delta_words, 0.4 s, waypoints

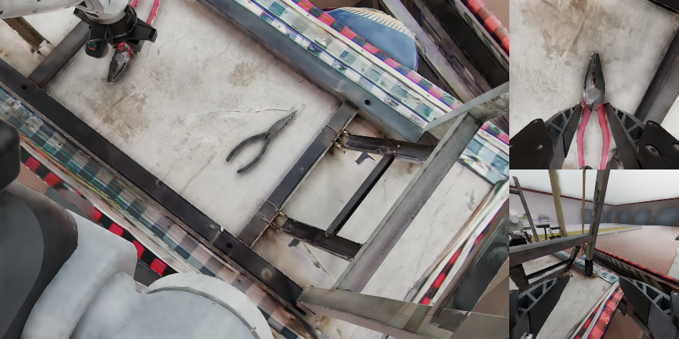R 332 922 52, -3 26 97, 100 0 3, 80. L -239 1134 528, -1 100 -1, -94 -1 34, 36. Camera 1721, 0 97 25, 100 0 0

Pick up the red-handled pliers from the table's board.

R right 0 tipaway 0 L right 48 up 9 near 25 ccw 27 tipright 1 close 36
